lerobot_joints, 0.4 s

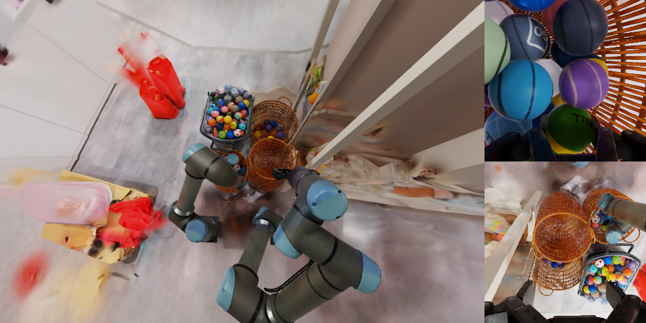R joints 59 -134 88 -69 -76 -26, 255 -170 917, 48 1 -88, 0 100 1, 88. L joints 55 -47 127 -165 -67 -29, 490 198 187, 15 38 -92, 9 92 39, 49. Camera 68 -2 1553, 32 2 -95, 4 -100 -1
{"right_j1.pos": 59.4, "right_j2.pos": -134.0, "right_j3.pos": 87.6, "right_j4.pos": -69.3, "right_j5.pos": -75.8, "right_j6.pos": -26.4, "right_grip.pos": 100, "left_j1.pos": 55.2, "left_j2.pos": -46.8, "left_j3.pos": 126.7, "left_j4.pos": -164.8, "left_j5.pos": -67.5, "left_j6.pos": -28.7, "left_grip.pos": 56}

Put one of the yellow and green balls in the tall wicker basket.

{"right_j1.pos": 59.4, "right_j2.pos": -134.0, "right_j3.pos": 87.6, "right_j4.pos": -69.3, "right_j5.pos": -75.8, "right_j6.pos": -26.4, "right_grip.pos": 100, "left_j1.pos": 53.6, "left_j2.pos": -52.3, "left_j3.pos": 127.6, "left_j4.pos": -159.8, "left_j5.pos": -67.9, "left_j6.pos": -30.0, "left_grip.pos": 9}
